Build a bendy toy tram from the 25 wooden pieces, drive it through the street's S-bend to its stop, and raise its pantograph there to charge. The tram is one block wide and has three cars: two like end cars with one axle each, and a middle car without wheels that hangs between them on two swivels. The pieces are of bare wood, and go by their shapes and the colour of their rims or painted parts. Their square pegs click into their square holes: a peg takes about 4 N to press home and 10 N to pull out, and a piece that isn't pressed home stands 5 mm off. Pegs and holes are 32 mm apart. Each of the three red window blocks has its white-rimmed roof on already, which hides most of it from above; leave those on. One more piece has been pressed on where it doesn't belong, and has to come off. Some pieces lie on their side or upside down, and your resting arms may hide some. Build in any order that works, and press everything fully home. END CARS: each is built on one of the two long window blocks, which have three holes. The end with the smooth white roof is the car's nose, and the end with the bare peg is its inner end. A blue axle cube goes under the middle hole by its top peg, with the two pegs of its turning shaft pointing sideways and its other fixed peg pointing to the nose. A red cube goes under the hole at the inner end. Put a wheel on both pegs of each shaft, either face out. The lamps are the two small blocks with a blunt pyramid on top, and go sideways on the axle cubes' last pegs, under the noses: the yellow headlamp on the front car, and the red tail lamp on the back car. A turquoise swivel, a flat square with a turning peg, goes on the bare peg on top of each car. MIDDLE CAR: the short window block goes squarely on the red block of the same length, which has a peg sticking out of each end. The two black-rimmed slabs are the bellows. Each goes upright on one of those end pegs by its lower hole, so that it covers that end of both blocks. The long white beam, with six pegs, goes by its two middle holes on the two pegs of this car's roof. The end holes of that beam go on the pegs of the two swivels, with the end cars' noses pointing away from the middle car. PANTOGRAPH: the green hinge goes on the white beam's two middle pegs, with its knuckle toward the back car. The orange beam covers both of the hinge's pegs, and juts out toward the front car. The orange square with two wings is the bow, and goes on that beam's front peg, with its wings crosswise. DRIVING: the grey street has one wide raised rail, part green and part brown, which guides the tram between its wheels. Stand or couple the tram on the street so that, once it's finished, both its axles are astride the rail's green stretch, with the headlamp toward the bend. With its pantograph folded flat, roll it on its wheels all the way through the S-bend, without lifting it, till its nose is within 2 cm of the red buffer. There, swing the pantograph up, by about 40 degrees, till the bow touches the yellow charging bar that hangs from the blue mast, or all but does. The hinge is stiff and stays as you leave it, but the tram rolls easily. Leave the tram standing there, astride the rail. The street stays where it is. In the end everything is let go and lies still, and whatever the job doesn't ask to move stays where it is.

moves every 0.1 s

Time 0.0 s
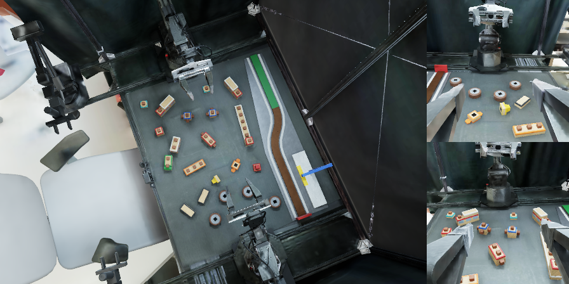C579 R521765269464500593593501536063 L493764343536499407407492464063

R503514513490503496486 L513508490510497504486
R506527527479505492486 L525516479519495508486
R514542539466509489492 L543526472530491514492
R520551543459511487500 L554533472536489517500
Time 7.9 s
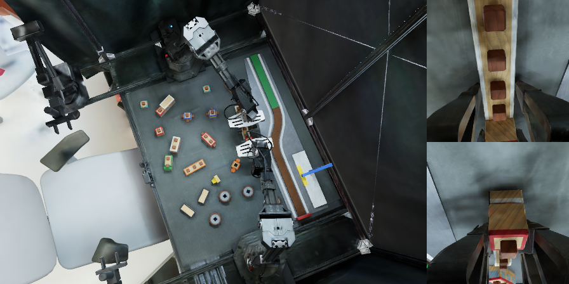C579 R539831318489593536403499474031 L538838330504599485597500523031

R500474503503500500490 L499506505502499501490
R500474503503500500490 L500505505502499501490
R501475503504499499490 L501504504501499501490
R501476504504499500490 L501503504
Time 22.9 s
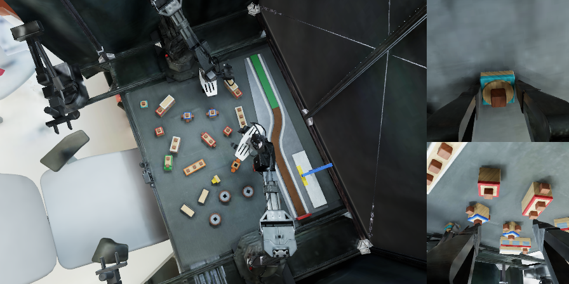C579 R523811318462587531444505418047 L493838381497600502523502403031

L508465494499502499490
L514462489498503498490
L520467486498505497490
L523472484498506497490
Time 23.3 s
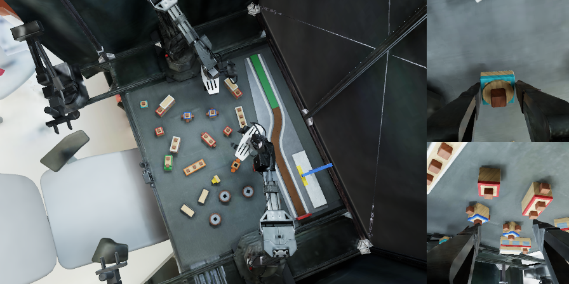C579 R523811318462587531444505418047 L497828379497600502520502402031

L524478485498507497490
L523483486499507498490
L534483483499519498490
L546481481500531498490
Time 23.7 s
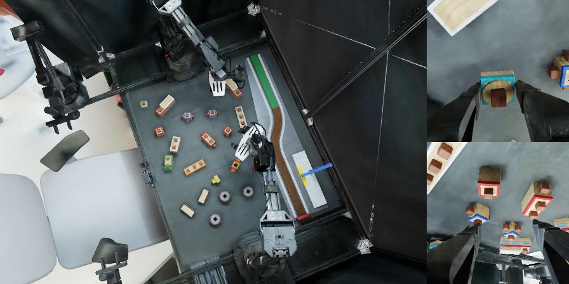C579 R523811318462587531444505418047 L505823375498600502502502400031

L556485482501544499490
L561490484502552500490
L557496487502550501490
L551499490501545501490
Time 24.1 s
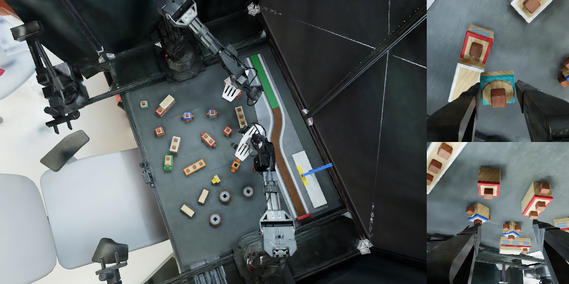C579 R523811318462587531444505418047 L523822371498600507443505418031

L538501493500534500490
L529500494498524499490
L515502497496514498490
L506504499494507498490
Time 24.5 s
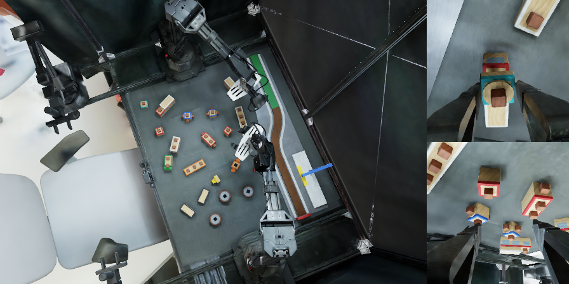C579 R523811318462587531444505418047 L531824371498600507422503437031

L502502499495503498490
L501497498497501498490
L501494497
L502493496
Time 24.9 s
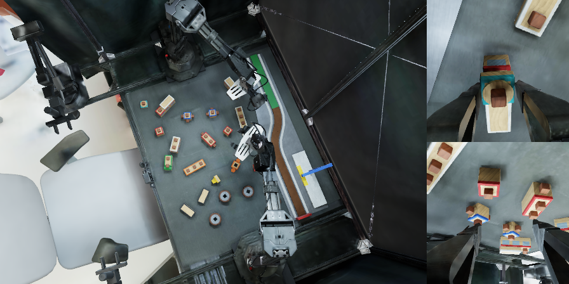C579 R523811318462587531444505418047 L531826372498600506422502438031

L502493496
L502493496
L501494496
L501496497
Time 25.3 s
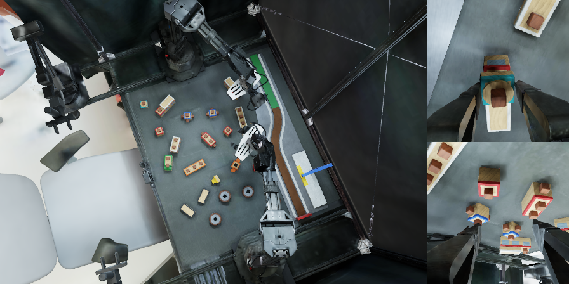C579 R523811318462587531444505418047 L531825371499600504422502438031

L501498498
L501498499
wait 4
L499501500499501500490
L498504501
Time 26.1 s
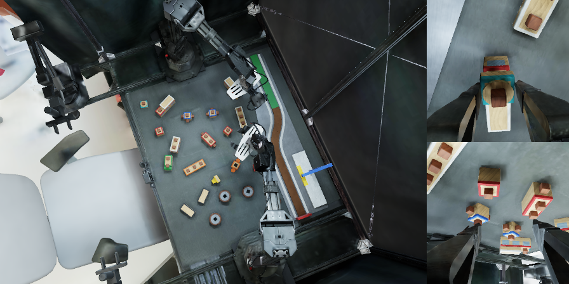C579 R523811318462587531444505418047 L531824371500600503421502439031

L497506503
L496508505500501501490
L495508505
L495508506
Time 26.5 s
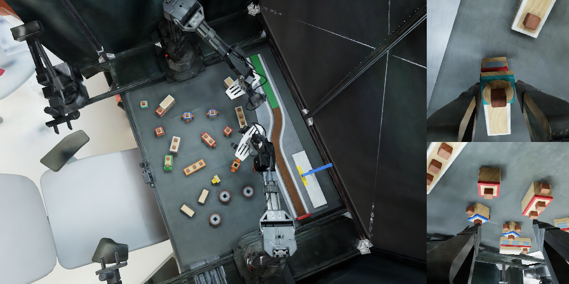C579 R523811318462587531444505418047 L530826371500600502420502440031

L496507506
L497507507
L497507506
L497506506
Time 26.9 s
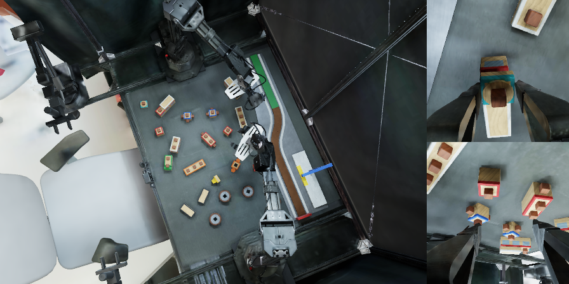C579 R523811318462587531444505418047 L530828372500600502420502440031

L497505505
L497505505
L498504505
L498504505
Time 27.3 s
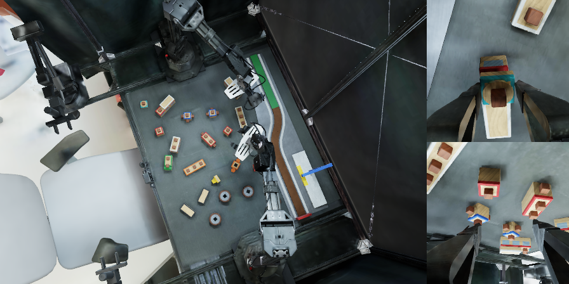C579 R523811318462587531444505418047 L529828372500600502420502440031

L498504505
L498504504
L498505504
L499504503
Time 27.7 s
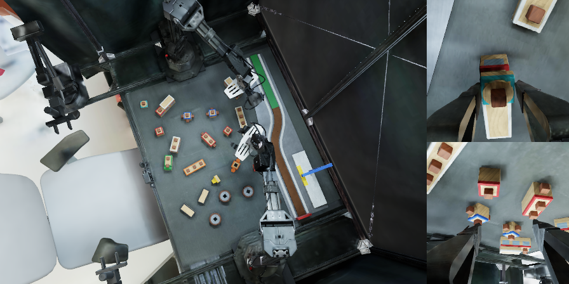C579 R523811318462587531444505418047 L529829373500600502420501440031

L500505502
L499507502
L498509502501499502490
L497512502
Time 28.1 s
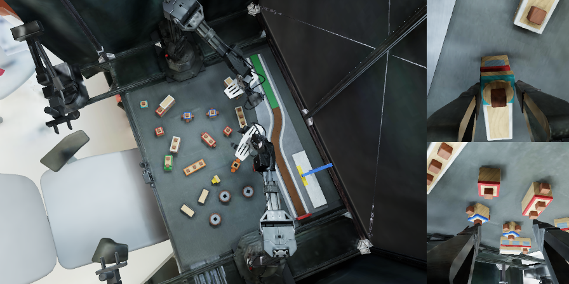C579 R523811318462587531444505418047 L529829373501600502420502440031

L496513503501499503490
L500500500500500500490
L500500500
L499503501
L499503501
R502490490501499498500 L499494500
